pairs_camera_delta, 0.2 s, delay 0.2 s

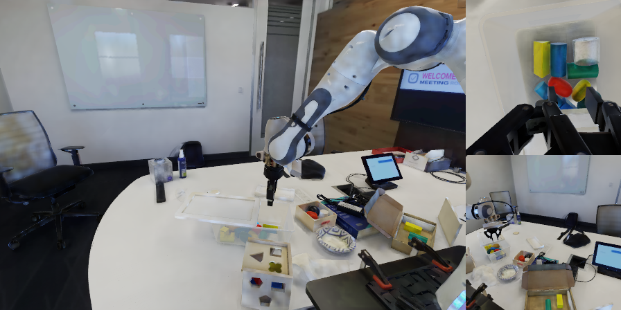R 156 189 928, -1 94 35, -29 33 -90, 35. Camera 670, 2 -94 -35

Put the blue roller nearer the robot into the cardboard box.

position x=+11 y=+56 z=+13 rotation rx=+0.2 ry=-3.5 rz=-0.9 grip=-1
